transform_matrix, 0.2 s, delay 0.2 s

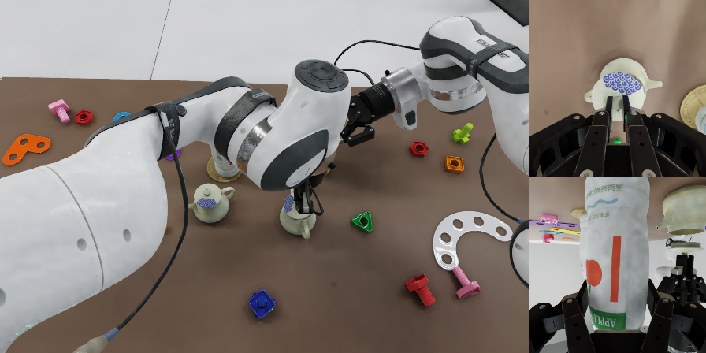R 652 -110 151, -37 88 -31, -92 -39 -2, 65. L 488 -63 122, -1 -1 -100, 100 7 -1, 13. Camera 167 0 762, 51 2 -86, 4 -100 0
right matrix: 0.140 -0.919 -0.370 0.652 -0.279 -0.395 0.875 -0.110 -0.950 -0.019 -0.311 0.151; gripper: 0.065
left matrix: -0.066 0.998 -0.011 0.488 0.998 0.066 -0.010 -0.063 -0.009 -0.011 -1.000 0.122; gripper: 0.013

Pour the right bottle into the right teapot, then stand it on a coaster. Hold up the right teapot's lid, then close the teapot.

right matrix: 0.124 -0.916 -0.381 0.655 -0.285 -0.400 0.871 -0.109 -0.951 0.000 -0.310 0.138; gripper: 0.025
left matrix: -0.063 0.998 -0.004 0.496 0.998 0.063 0.004 -0.070 0.004 -0.004 -1.000 0.116; gripper: 0.000
